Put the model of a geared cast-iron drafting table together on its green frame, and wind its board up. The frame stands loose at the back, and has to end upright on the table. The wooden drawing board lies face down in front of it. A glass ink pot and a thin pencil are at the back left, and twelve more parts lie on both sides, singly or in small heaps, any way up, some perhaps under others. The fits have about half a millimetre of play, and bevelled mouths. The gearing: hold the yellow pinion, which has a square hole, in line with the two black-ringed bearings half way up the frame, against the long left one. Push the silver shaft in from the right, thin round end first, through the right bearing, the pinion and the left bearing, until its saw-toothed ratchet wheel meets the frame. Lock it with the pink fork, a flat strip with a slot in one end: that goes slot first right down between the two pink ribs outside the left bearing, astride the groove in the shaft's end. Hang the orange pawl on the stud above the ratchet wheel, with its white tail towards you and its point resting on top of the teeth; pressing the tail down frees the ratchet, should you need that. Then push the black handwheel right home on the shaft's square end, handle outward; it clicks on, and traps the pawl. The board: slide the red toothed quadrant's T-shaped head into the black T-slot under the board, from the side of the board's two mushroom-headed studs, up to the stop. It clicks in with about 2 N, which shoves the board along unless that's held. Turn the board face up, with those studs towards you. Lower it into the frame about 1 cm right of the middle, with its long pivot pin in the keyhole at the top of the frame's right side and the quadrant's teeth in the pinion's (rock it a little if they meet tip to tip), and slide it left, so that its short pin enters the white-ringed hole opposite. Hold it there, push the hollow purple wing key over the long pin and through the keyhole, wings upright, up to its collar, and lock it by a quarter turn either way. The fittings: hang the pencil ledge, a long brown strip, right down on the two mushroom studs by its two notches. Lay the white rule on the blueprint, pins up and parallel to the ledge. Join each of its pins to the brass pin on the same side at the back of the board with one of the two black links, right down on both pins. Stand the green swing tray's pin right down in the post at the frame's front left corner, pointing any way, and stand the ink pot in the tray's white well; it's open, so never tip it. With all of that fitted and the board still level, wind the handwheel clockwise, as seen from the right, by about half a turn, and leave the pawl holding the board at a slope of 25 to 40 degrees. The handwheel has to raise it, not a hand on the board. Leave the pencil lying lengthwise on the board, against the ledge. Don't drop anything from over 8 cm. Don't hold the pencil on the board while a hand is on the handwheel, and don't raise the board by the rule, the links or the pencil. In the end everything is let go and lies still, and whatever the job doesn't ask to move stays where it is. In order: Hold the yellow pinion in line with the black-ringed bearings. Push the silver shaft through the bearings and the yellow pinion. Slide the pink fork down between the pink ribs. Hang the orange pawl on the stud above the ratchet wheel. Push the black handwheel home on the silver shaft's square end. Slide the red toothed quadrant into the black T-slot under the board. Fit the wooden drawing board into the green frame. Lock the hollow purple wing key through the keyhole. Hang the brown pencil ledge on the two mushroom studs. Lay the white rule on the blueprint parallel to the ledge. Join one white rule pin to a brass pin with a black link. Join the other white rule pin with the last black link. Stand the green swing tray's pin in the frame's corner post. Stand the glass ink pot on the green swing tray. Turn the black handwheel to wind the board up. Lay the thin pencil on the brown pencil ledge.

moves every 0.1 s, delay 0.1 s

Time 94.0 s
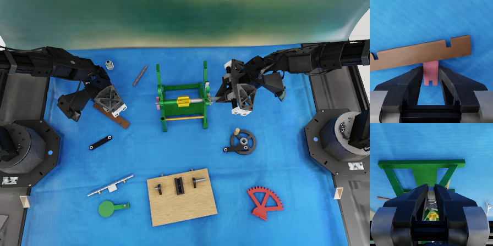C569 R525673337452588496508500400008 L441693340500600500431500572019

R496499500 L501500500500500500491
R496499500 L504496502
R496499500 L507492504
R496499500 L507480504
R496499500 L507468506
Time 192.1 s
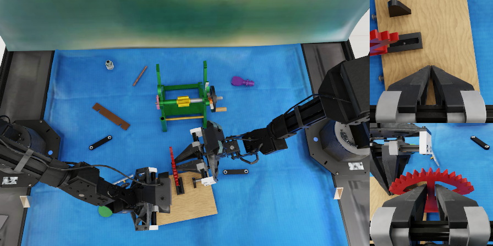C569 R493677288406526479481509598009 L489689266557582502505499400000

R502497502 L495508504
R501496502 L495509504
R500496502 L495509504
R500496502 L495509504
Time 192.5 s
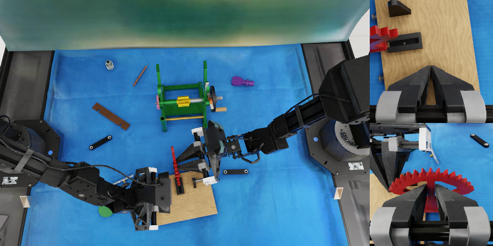C569 R493677288406526480481508598009 L489689266557582502505499400000

R500497500 L495508504
R499498499 L495508504
L495509504
L495509504
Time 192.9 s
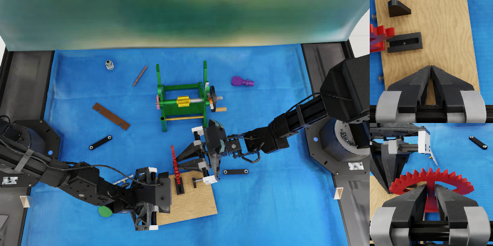C569 R493676288405526480481508598009 L489689266557582502505499400000

L495509504
R500502499 L495509504
R501506499501500501491 L495508504
R500506499 L495509504
R501507498 L495509504
R501507497 L495509504
R501507498 L495508504
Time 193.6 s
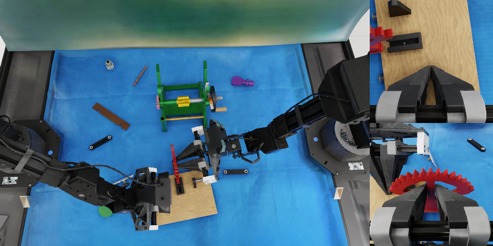C569 R493676289405524481482507598009 L489689266557582502505499400000

R501506498 L495509504
R501506498 L495509504
R501505498 L495509504
R500503498 L495508504
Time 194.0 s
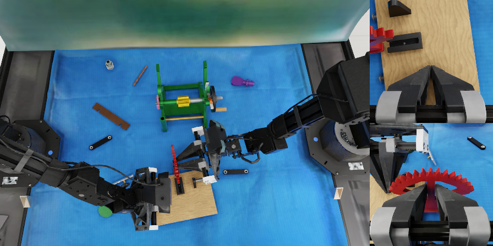C569 R493678289405525481482507598009 L489689266557582502505499400000

L495509504
L495509504
L495509504
L495509504
L495509504
L495508504
L495509504
R500501498 L495509504
R500501498 L495509504
L495509504
R501501497500499499491 L495508504
R501501496500498500491 L495508504
R501501495 L495509504
R501501495499498499491 L495509504
R502501495499497499491 L495509504
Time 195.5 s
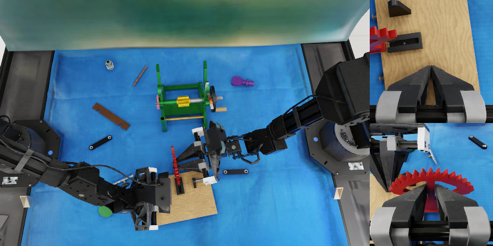C569 R493678288405524480481507598009 L489689266557582502505499400000

R502501494499497499491 L495508504
R502501495 L495508504
R502501495 L495509504
R502501495 L495509504
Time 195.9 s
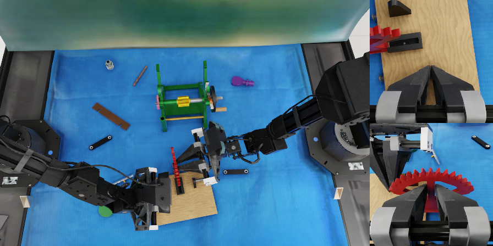C569 R493678287405524478480508598009 L489689266557582502505499400000

R502501495 L495509504
R502501495 L495508504
R502501495 L495509504
R502501496 L495509504
R502501496 L495509504
R501500496 L495508504
R501500497 L495508504
R501500498 L495509504
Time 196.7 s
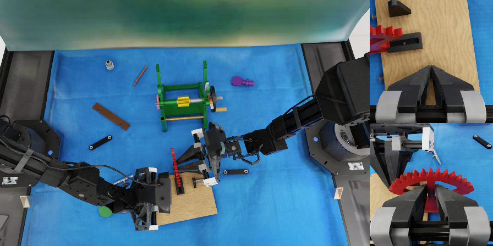C569 R493678287406525478479508597009 L489689266557582502505499400000

R501500498 L495509504
R501500498 L495509504
L495509504
L495508504
L495509504
L495509504
R501500496 L495509504
R501500493500501501491 L495509504
R501499490 L495508504
R502499487501501501491 L495508504
